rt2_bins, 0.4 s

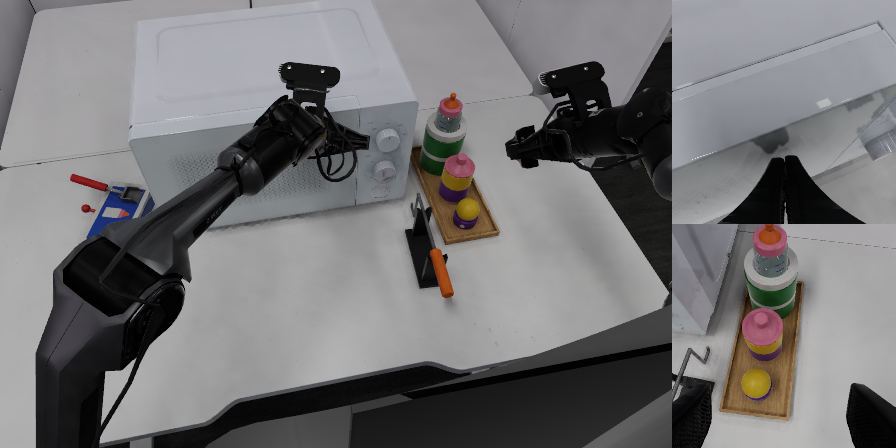R 342 -359 253, 66 8 -74, 12 -99 0, 72. L 446 -54 220, 64 -25 -72, -36 -93 0, 0. Camera -142 37 796, 58 -12 -80, -19 -98 0

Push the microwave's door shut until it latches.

0 128 128 128 128 128 128 70 98 135 134 126 116 116 128
